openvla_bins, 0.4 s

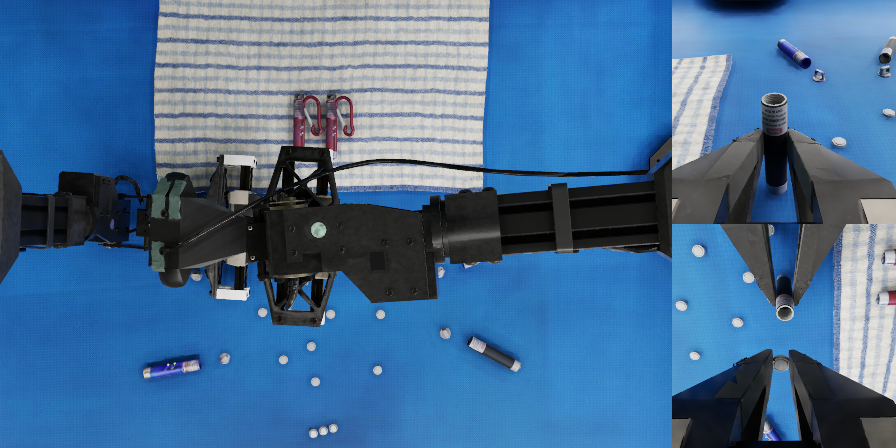R -27 10 736, 1 -1 100, 5 -100 -1, 7. L -30 7 821, 100 5 4, -5 100 0, 11. Camera 860, 1 0 -100

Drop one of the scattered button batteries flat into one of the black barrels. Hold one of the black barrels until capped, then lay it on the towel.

128 128 128 128 128 128 14 128 128 127 128 129 128 0
